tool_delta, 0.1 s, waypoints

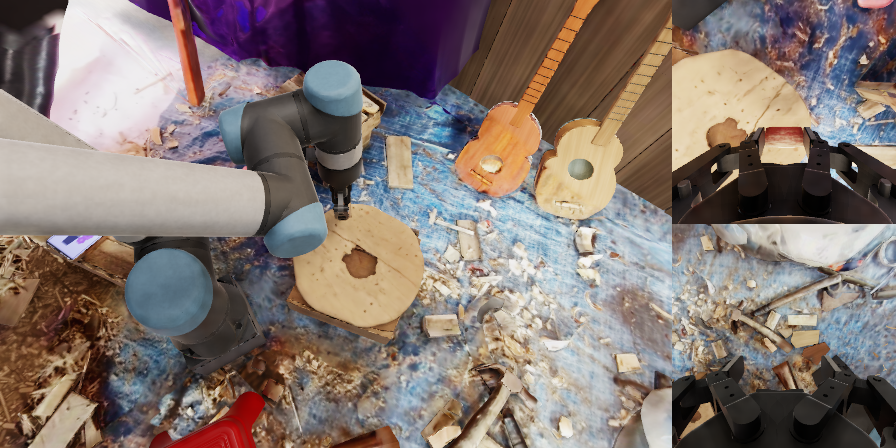R 299 442 -135, 2 100 -1, -20 -1 -98, 85. L 16 645 357, 6 100 -5, 1 5 100, 42. Camera 864, 0 90 43, 100 -1 0

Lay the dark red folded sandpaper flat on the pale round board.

L496480538500500500483
